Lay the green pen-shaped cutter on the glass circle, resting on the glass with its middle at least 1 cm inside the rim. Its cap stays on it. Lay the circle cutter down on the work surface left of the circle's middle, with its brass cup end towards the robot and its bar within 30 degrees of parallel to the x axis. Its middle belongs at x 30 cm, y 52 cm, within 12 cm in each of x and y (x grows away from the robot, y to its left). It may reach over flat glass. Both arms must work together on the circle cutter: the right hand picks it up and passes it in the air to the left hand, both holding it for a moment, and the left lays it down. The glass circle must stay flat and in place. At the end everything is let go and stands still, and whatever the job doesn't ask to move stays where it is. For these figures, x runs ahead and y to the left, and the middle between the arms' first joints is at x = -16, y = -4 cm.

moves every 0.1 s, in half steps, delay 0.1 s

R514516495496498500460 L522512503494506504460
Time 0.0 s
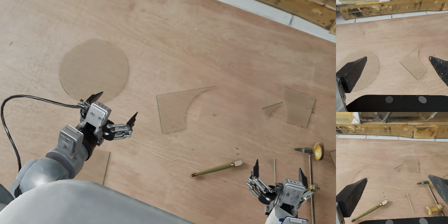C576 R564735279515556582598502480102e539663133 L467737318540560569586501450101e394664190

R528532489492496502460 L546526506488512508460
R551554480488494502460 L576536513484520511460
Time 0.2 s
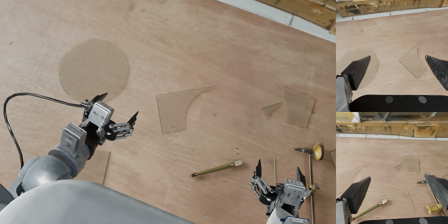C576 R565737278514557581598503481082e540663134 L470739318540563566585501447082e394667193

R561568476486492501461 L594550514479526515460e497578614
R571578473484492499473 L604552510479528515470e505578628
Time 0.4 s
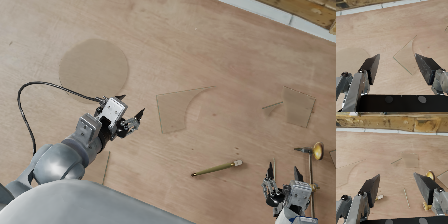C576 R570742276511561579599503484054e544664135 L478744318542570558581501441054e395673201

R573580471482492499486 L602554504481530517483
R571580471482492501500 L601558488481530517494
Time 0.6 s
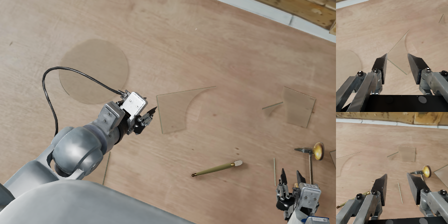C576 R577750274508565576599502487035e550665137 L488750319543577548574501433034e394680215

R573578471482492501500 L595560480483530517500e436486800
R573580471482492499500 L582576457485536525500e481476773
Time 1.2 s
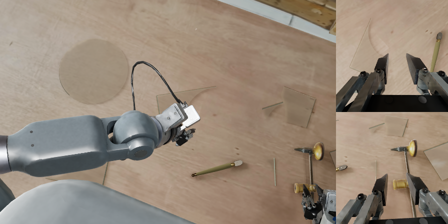C576 R597773266501577563600502496034e567669145 L515768306540589522549500413031e396682273

R541544484490496500500 L551554420498528510500
R516524491 L548554412498526508500
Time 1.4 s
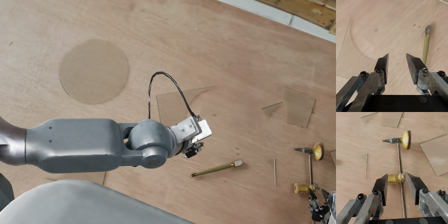C576 R602778264500580560600502498034e571670148 L521773298538591517540500408031e402683279

R508508496 L543552414500524506500
L531542429498518504500e549508524
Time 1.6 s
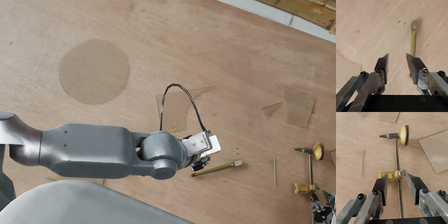C576 R603780263500581559600502498034e572670150 L526778289538592513532500405031e408685281

L520532447498512504500e543500532
L511516484502508502500
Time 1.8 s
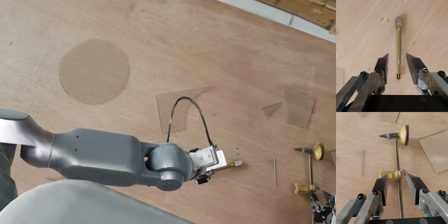C576 R603780263500581559600502498034e572670150 L529782281537592510526499404031e413686282

L504506494
L500502504
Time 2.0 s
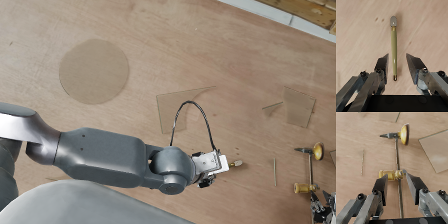C576 R603780263500581559600502498034e572670150 L530783280537592509524500403031e415685284

hold
hold
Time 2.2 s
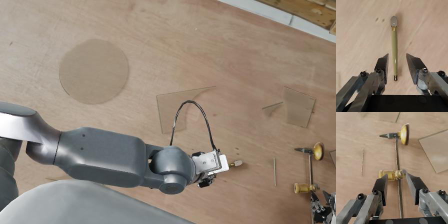C576 R603780263500581559600502498034e572670150 L530784280537592509524500403030e415685285

R504516512 L510522506500498500500
R505532524 L518542509
R505544534 L522556511500498502500
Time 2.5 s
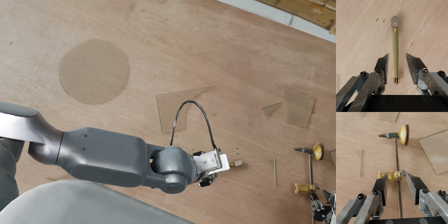C576 R604782265500581559600501499034e572672152 L531786280538592509525500403031e417686284

R503550536 L522562513502496502500e553504516
R505548536 L518552511e549498522
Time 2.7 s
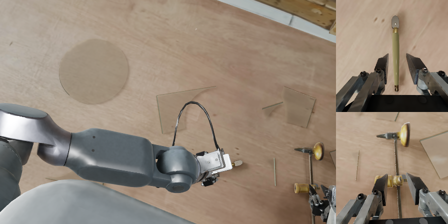C576 R604786268500581559600501499034e573675156 L534792281537592509526499403031e421687285

R505546532 L510540510
R501538524 L504522506
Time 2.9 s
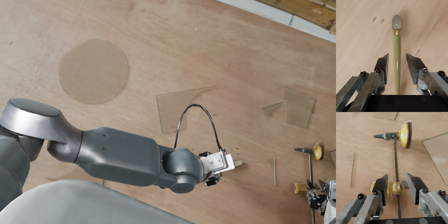C576 R605791272500581559600501499034e573678161 L536796282537592510527500404031e426687286

R497530518 L502506502
R498516508500502500467 L502500500500500500470e507492514
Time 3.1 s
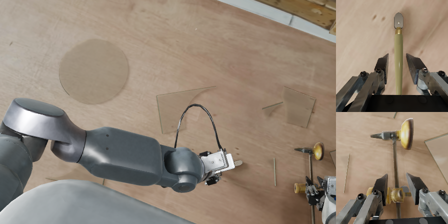C576 R605794274500581559600501499034e573681164 L536798283537592511527501404031e427687287

R498506502500500500467 L502498498500500500470e507492514
R498502500500500500479 L502498500500502500481
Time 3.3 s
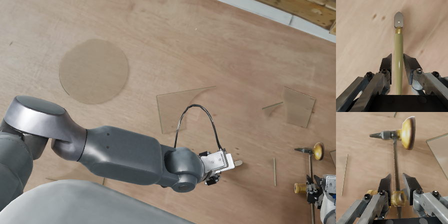C576 R605795275500581559600501498015e572681166 L536798283536593511527500404017e428687288

R498502500500500500495 L502498498498502500487
R498502500500500500494 L500500500500500500487
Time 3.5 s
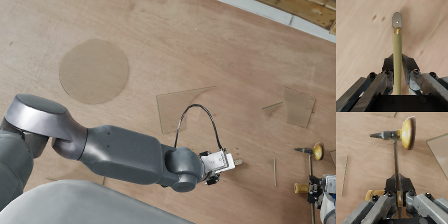C576 R605795275500581559600501499007e572681166 L536798282537593510526500403014e428686288

R498502500500500500494 L502500502500500500487
R498476500 L502474498
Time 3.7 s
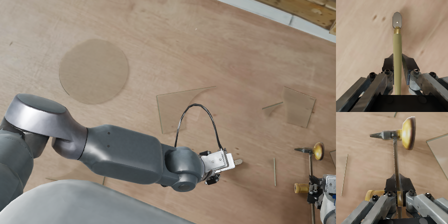C576 R605795275500581559600501499007e572681165 L536798283536593510526500403014e428686288

R498448498 L500446500
R504430504 L504432500
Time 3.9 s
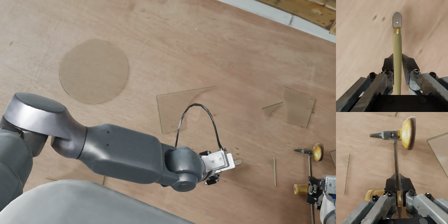C576 R604794274499582558600502499007e573680164 L535795283536593510526500403014e427686289

R506428512 L506434498
R502454510 L506462496e499482526
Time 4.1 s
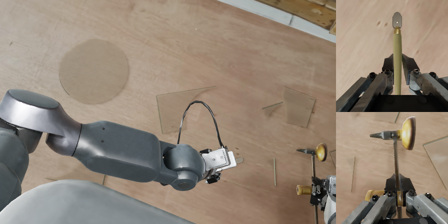C576 R605787274499582558600502498007e573678161 L535789283536593510526500403014e425684291

R500480508 L506486498e507486522
R502492504
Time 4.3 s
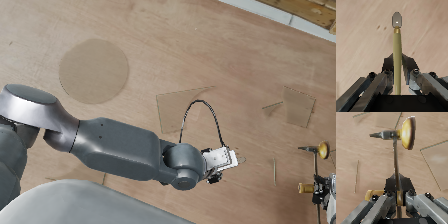C576 R605784274499581558600502499007e574677159 L536786283536593510526500404014e424683292

R504494504
R504494504
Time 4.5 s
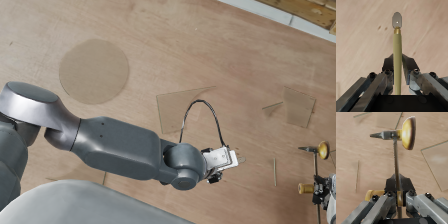C576 R604784274499581558600502499007e574677159 L536786283536593510526500403014e425682293

R504494504
R504494504
R502496504
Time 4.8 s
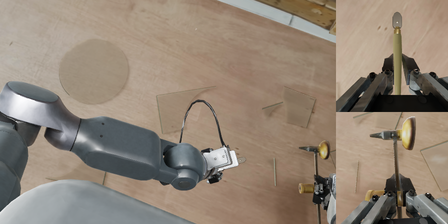C576 R605784275500581558600502499007e574677159 L536786283536593510526500403014e425682293

hold
hold
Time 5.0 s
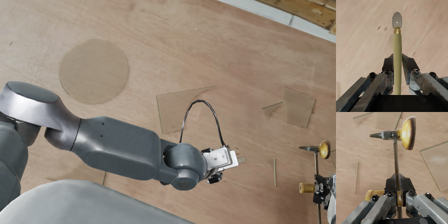C576 R605783275500581559600501499007e574677159 L536786283536593510526500403014e425682293

hold
R477496515500492500494 L481496519500498500490
R453492528500482500494 L462494541500496500490
R426488545500472502494 L437494570502492500490
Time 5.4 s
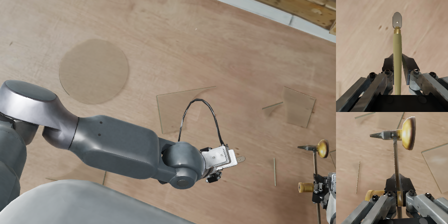C576 R602783276498581558600501502007e575677160 L534785285536593510527500404014e423681294

R416486551500468500494 L427488583500490500490e442448542
R412486555500466500494 L418488589500490500490e440440544
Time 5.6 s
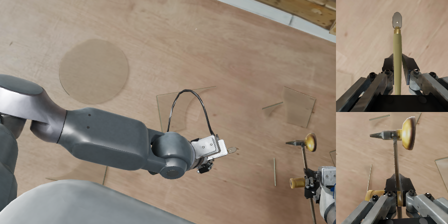C576 R597782279493581558600502510007e576677161 L529785290536593511529500404014e419679296

R408486554500464502494 L420486593502492500490
R412486555502466500494 L415490583502492500490
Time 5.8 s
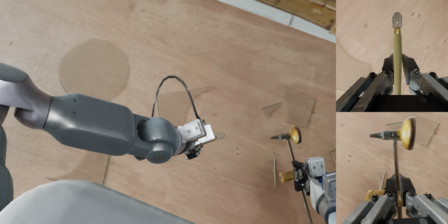C576 R586781286484581556597502525007e579678165 L519783301536592512533500406014e411671301

R414486553502466500494 L415490583502492500490
R408486552500464502494 L413492583500492500490
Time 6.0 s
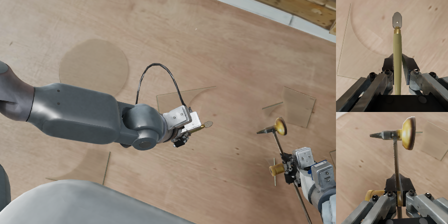C576 R577780291478581554593501536007e581679170 L510783309536592514536500407014e404666302

R410486554500466500494 L411492582500492500490
R412488555500466500494 L405496582502490502490
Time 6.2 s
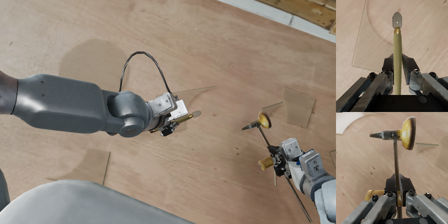C576 R568778296471581551588501548007e583680175 L502782317536592514538499408014e398661303

R408490550500466502494 L401500580502490502490
R412488553500466500494 L399502576502492500490
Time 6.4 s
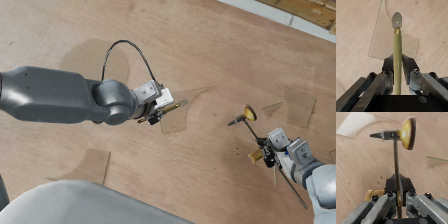C576 R559777301465581547581501558007e584682182 L492781324535592515541499409014e393657303

R412488553500466500494 L395504576502490502490
R410488554500466502494 L389506572500490502490
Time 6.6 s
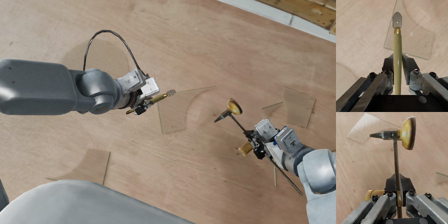C576 R551776306460581542573501568007e584683189 L482781332535592516544500410014e388653302

R412488553500466500494 L391506568500492502490
R414490551500466500494 L385510567502492504490e463480476
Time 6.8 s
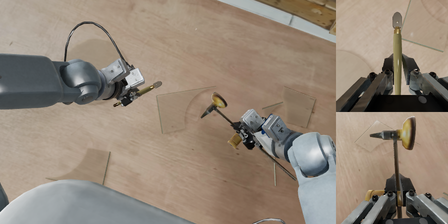C576 R541774311454581537564501577007e584685198 L472782338535592517546499411014e385649300

R414488551500468500494 L387510564502490502490e467486475
R430492543498474500494 L385510561500490502490
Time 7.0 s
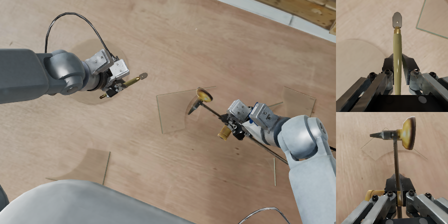C576 R533773316450581531555501584007e583686207 L462782344534592518548499412014e381647299

R445492534498478500494 L381510563502490502490
R473500517500488500494 L394520560502490502490
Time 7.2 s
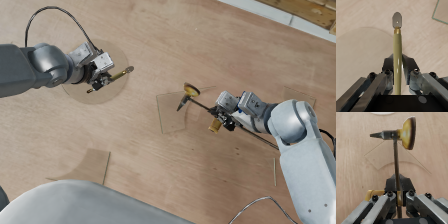C576 R526772320447581527547501588007e581686214 L451783350534592519551499414014e379646297

R492502506 L402534550500492504490
R500504498 L441552530
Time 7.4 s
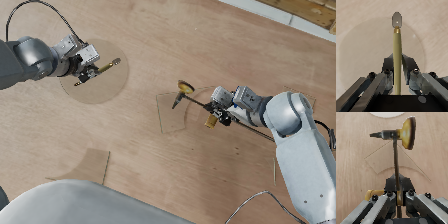C576 R524771322446581525544501590007e581686217 L442785355533592520553500415014e379646297

L471564513e526548495
L490554498e522544493
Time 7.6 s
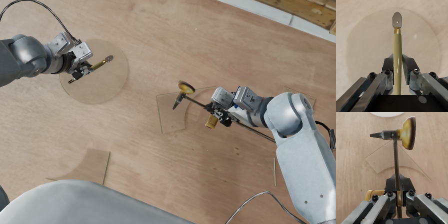C576 R524772322447581525544501590007e581686217 L438790358532592521554500416014e381649297

L488538502
L488518506
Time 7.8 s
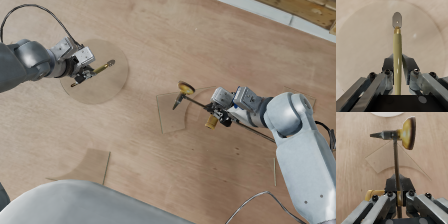C576 R524772322447581525544501590007e581686217 L437795358532593520554500416014e383653296

L492506502
L492500500
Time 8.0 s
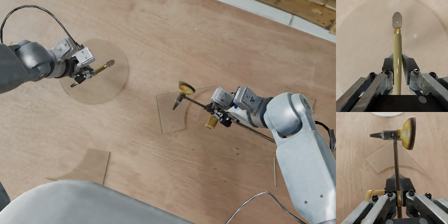C576 R524772322447581525544501590007e581686217 L437797358532593521554500416014e384654296

L494500500
L494500500
L494500500
L496500500
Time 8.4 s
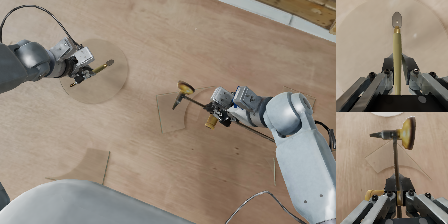C576 R524772322447581525544501590007e580686217 L437797358532593521555500416014e384654296

hold
hold
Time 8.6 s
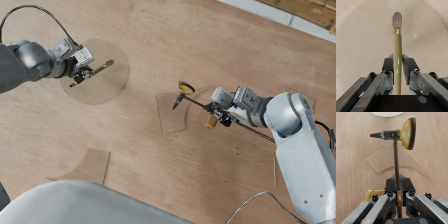C576 R524772322447581525544501590007e580686217 L436797358531593521555500416014e384654296

hold
L498500500500500500514
L498500500500500500512
L498472500500500500510
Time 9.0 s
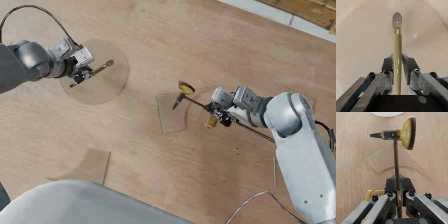C576 R524772322447581525544501590007e580686218 L436797358531593521555500416019e384654296

L500446500
L522418497502508498500
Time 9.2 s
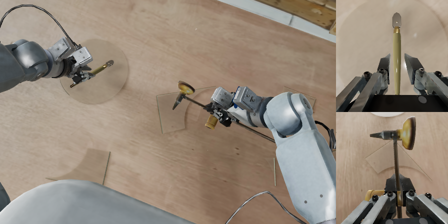C576 R524772322447581525544501590007e580686218 L435794358531593520555500416024e382651296

L549406486500514496500
L579416473500528496500
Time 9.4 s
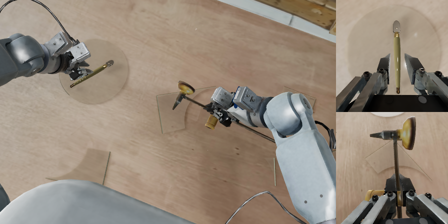C576 R524772322447581525544501590007e580686218 L437785357531593520552501415025e378646295

L602430464500538496500
L612440456500542496500
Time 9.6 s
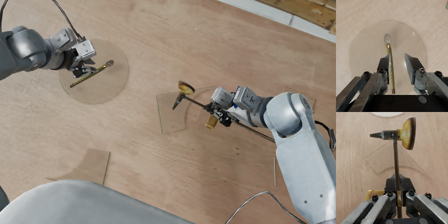C576 R524772322447581525544501590007e580686218 L444777355534593516542501409025e376642296

L608442458500542498500e508500510
L608442458500542498500e514506513
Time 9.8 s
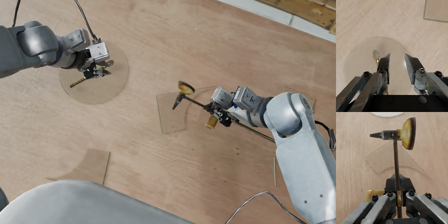C576 R524772322447581525544501590007e580686218 L455772351537592511527501404025e377641297

L614440459500540496500
L610440460500540496500
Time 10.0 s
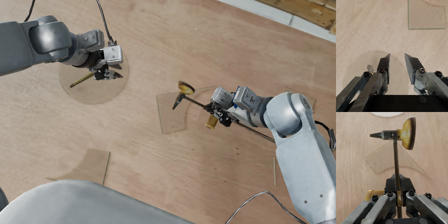C576 R524772322447581525544501590007e580686218 L465766346538592505513500401025e378641299

L610440460500542496500
L606442460500542498500
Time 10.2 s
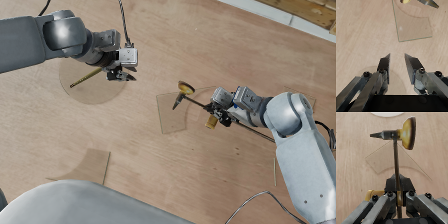C576 R524772322447581525544501590007e580686218 L476760342539592499498500400025e381641302

L606442460500542498500
L606450460500540498500
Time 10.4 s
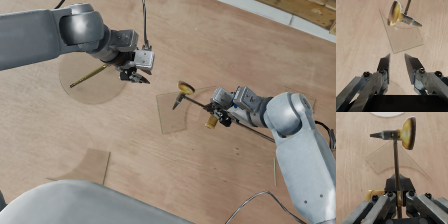C576 R524772322447581525544501590007e580686218 L487754338539592493482500402025e386642306

L604458462500540498500e565518539
L590498464500530498500e567534529
